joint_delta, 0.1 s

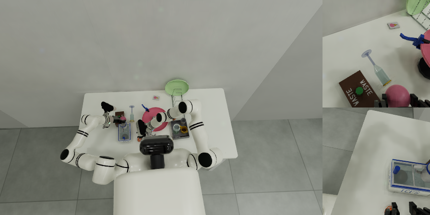R joints 106 93 -14 82 3 8 -86, 289 118 143, 3 53 -85, 98 14 12, 25. L joints -23 -76 -75 -91 -75 65 192, 401 235 168, 35 -37 -86, -58 -81 11, 44. Camera -187 -10 1438, 46 -3 -89, -9 -100 -1

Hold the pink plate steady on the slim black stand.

R522404470592396506521495 L500500500500500500500456
